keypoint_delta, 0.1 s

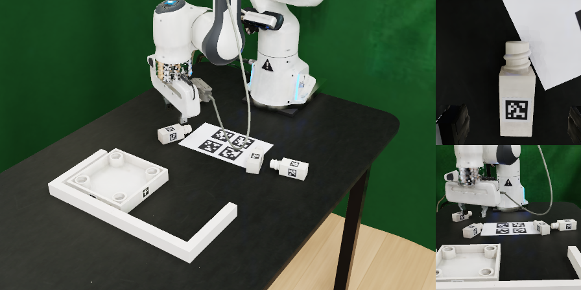R -107 694 1220, 0 100 2, 51 1 -86, 59. Camera 770, 0 55 84, 100 0 0

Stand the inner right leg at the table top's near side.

R515522509472500486477498478
